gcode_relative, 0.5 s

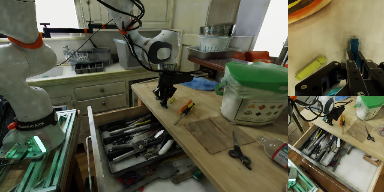R 549 45 16, 0 0 -100, -98 -18 0, 12. Camera 272 -544 379, 25 86 -45, 96 -27 2

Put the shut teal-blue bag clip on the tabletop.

G91 G1 X0.5 Y0.1 Z0.0 A0.0 B0.0 C0.0 S0.0
